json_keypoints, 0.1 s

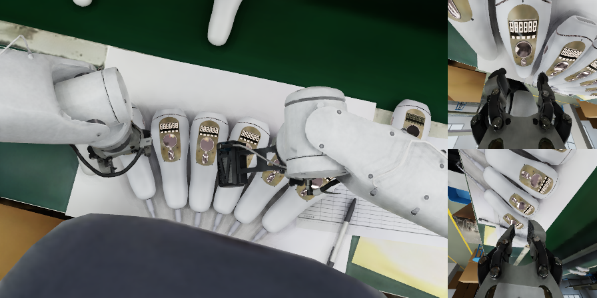R 328 -88 148, 0 3 -100, 96 29 1, 25. L 277 190 83, -13 -6 -99, 52 -85 -2, 59. Camera 190 -10 974, 16 4 -99, 24 -97 0
{"right": {"points": [327.5, -91.6, 268.4, 306.2, -95.0, 148.2, 349.6, -81.8, 148.7]}, "left": {"points": [292.4, 196.9, 201.6, 297.6, 156.1, 82.2, 256.5, 223.2, 83.4]}}

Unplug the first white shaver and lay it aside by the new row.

{"right": {"points": [324.4, -86.6, 266.8, 303.5, -91.4, 146.7, 345.1, -77.1, 147.0]}, "left": {"points": [283.4, 192.1, 196.1, 290.0, 151.4, 76.9, 247.6, 216.6, 77.6]}}
